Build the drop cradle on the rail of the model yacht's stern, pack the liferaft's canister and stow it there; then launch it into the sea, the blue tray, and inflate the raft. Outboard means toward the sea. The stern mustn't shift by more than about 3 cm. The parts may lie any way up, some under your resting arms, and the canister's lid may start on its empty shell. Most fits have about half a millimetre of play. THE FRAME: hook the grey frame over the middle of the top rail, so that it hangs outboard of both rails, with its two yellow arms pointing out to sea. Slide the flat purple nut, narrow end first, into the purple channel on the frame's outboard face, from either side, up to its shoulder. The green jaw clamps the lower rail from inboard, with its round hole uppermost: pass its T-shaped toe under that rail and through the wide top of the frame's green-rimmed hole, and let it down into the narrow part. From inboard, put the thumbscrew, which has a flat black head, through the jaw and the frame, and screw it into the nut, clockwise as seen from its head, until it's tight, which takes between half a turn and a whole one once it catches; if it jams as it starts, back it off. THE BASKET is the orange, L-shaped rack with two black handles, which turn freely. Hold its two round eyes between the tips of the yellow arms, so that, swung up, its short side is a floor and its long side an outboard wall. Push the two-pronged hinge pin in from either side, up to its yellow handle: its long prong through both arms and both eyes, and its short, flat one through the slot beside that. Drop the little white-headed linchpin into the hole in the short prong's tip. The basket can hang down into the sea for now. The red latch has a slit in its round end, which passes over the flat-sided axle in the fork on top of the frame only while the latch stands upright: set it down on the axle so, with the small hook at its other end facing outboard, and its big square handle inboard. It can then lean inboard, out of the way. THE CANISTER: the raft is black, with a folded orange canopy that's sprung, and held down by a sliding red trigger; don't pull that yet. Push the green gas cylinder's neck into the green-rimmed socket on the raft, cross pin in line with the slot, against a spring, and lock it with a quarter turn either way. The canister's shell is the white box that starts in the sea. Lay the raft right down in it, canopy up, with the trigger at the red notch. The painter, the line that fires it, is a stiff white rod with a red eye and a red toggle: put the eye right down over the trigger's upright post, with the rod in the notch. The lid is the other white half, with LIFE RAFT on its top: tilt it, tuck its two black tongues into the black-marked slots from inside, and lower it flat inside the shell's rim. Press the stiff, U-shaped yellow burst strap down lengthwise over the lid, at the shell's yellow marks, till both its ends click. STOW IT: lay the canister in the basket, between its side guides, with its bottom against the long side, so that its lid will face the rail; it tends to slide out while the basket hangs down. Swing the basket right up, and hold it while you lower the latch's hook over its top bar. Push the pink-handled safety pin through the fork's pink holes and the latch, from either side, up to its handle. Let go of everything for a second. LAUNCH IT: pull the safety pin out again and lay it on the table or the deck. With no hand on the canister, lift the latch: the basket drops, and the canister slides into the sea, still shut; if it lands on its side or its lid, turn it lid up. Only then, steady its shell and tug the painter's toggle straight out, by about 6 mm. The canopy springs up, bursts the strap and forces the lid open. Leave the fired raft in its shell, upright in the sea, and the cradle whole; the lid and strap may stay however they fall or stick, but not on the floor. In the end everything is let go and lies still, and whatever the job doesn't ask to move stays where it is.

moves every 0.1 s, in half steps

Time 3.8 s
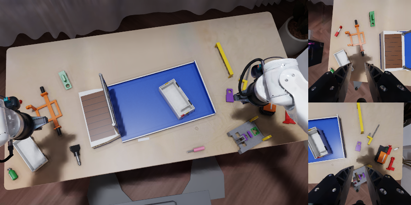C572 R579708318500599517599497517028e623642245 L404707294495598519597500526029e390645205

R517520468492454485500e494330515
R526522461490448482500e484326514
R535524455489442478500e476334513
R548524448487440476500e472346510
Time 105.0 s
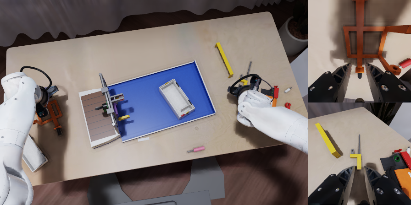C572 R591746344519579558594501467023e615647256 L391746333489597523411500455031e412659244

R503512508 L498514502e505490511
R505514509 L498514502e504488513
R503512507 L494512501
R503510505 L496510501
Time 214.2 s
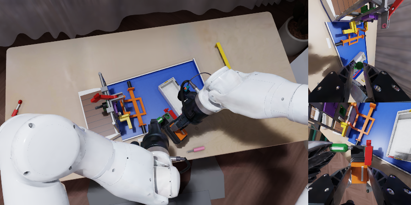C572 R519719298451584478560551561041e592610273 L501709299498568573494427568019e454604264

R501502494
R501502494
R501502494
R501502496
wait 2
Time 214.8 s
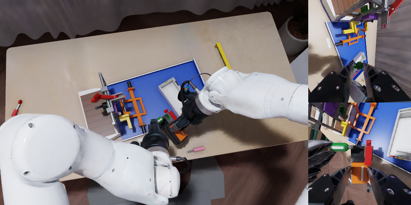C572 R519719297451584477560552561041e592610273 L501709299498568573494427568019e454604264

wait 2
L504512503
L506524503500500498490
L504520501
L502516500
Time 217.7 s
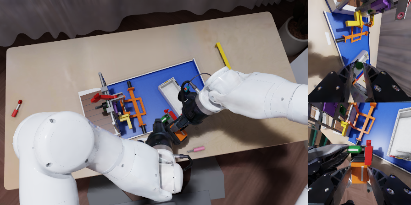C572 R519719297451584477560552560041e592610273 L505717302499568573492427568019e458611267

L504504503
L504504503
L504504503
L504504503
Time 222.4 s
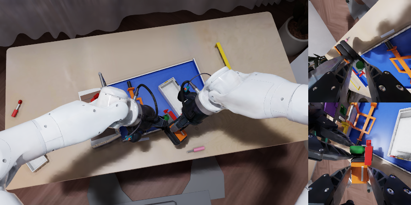C572 R519719297451584476560552560041e592610273 L507719303554584506421548538026e417627255

hold
hold
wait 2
L491490495
L481478489
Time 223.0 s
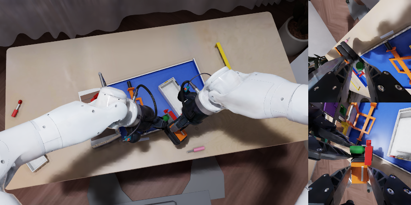C572 R519719297451584477560552560041e592610273 L506718302554584506421548538025e416627254

L477470489
L478472487
L478472487
L478472487
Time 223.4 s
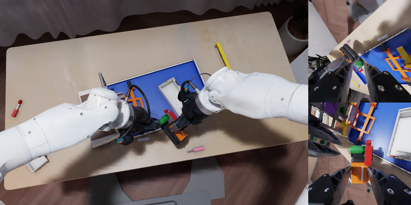C572 R519719297451584477560552560041e592610273 L501712299554584506421548538025e411624250

L489482494
L496494497
hold
hold
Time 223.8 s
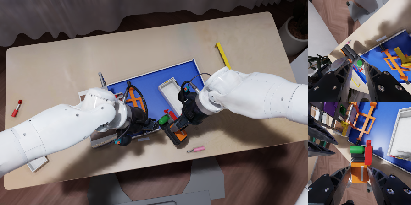C572 R519719297451584477560552560041e591610273 L500711299554584506421548538025e410622248

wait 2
R501502508512488498490 L500476500
R500504516523476493490 L500452500
R496502516525472494490 L483438506504498501500
R496500516523470493490 L465440507506496503500
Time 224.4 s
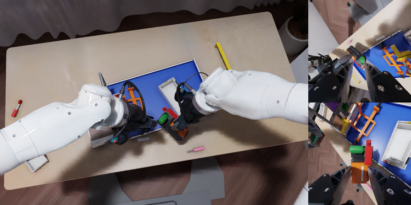C572 R520720300458589482551539576041e589608273 L497702299553584507420547537025e408619245

R497498508513482496490 L475464504
R495498509514482498490 L467478505506498501500
R496502514521474497490 L447482504506496503500
R496502516523470495490 L432482506508492503500
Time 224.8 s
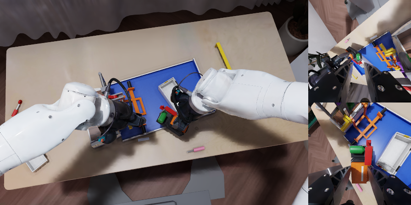C572 R519720303463592487541528587041e587607274 L490698300552585511419545536025e404617239

R498502514523468495490 L432486506507494505500
R498502514521468495490e496500501 L430490506507494505500
R498504514519468495490e498502502 L434490507508492503500
R494504513518468499490 L433494504508492503500
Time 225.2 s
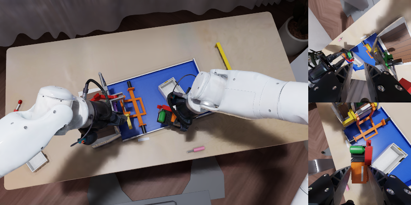C572 R519721307469595496517510598041e585606274 L474695302547586519415539534025e397618228

R496504514518468499490 L433494504508494503500
R500504512519466497490 L432494506508494503500
R500502514519466497490 L432494506508494503500
R498502514517466496490 L432496506508492503500
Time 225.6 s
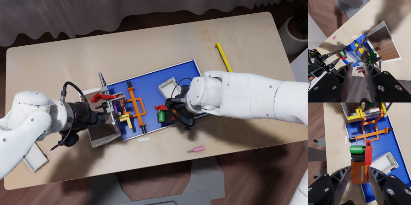C572 R519722311471596502493496600041e583604274 L459695302544586526412535533025e393621218

R498504514516466498490 L432496508508492503500
R500504516516466498490e496502501 L430496508507492505500
R502504516515466496490 L428498510507492505500
R498504516514464498490 L430500510508492503507
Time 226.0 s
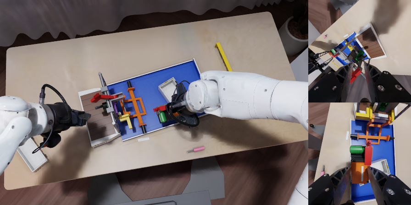C572 R519722314472596505470486594041e581604275 L447694304540586532410530531025e390624211

R500504516514464498490 L430502510508492503507
R504504517512466498490 L430504512508492503505
R501502518510464497490 L429508514507492505500
R501502518510464497490 L431512516507490505500
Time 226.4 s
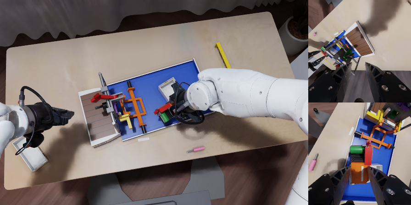C572 R519723317471595507443477579041e578603275 L431695307534585540407525527032e389627205

R501504518510464497490e497510506 L433516517508490503500
R502506516510464497490e499512506 L433526517508492503500
R497504518508464497490 L435534517509490505500
R497504518508464497490 L437538515509490505500
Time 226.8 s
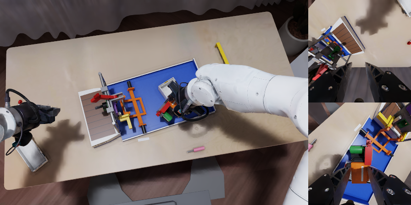C572 R519724321471596506424474559041e577605276 L418700311529583548405520523032e389628203

R501506518508464497490 L439540513507490505500
R501506518507464495490 L439540513505492505500
R501506520505464495490 L440542511503492505500
R499504520505462495490 L442546510499494504500
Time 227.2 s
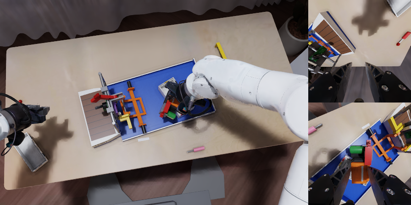C572 R519725324473596502410474534041e573606278 L406708314523581553403516518032e389629204

R501506520505462495490 L444548508495496505500
R501506520505464495490e488520510 L442550508495496505500
R501506520505464493490e488522510 L445550506495496505500
R497504520503464492490 L441552500497496506500
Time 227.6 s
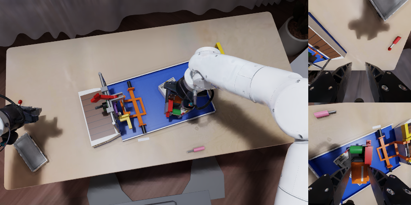C572 R520726328478598498403479507041e570610280 L395717316519583552402513516032e390629210

R495504520503464492490 L443548500501496504500
R495504521501464490490 L440550497503494505500
R495504521501464490490 L440548497503494507500
R495504523503464490490 L443550492505494505500
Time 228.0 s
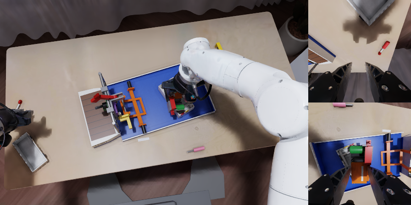C572 R520726332487599495403486480041e564614282 L384726316514582556401509512032e390631214

R497504522502464488490 L445550492509492505500
R495504521502464488490 L441550487509490505500
R495506523502466486490 L443548488511492506500
R496504514501480492490 L465530491508496503500
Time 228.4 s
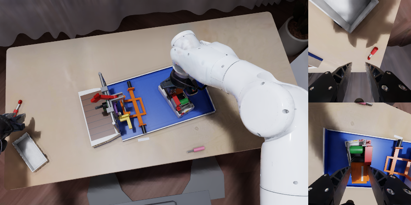C572 R520727336498600494410495457041e558619283 L373734315508577563400505507032e391635216

R492504511501484494490 L469528489506494503500
R498504512501480490490 L466524497510494503500
R494504513501480490490e454504497 L463530491510494503500
R501502508501488494490 L479518493506496503500
